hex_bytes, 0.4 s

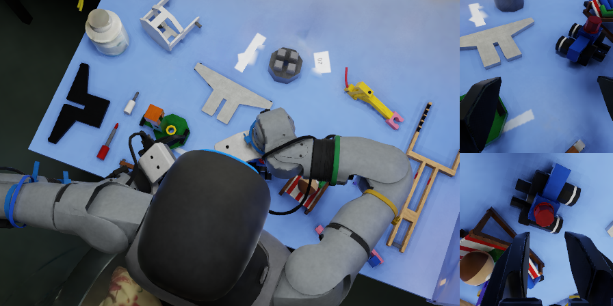R 68 917 207, 1 100 2, -32 -1 95, 29. L -70 934 201, 77 40 50, 55 -2 -83, 79. Camera 1008, 0 98 22, 100 0 0

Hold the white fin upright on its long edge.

6756C068081E7CE7F0A227C185C92195D5BD5D6059
